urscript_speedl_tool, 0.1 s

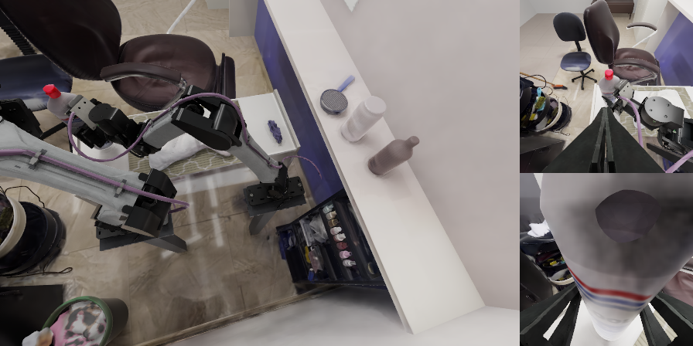R -455 622 408, -90 23 38, 39 0 92, 67. L -425 420 287, -28 58 77, 94 1 34, 0. Camera 780, 12 91 39, 99 -13 0

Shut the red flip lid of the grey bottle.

speedl(in_tool([-0.041, -0.010, 0.023, 0.00, 0.00, 0.00]), a=5) # right
rq_move(180) # right
speedl(in_tool([0.000, 0.000, 0.000, 0.00, 0.00, 0.00]), a=5) # left
rq_move(255) # left
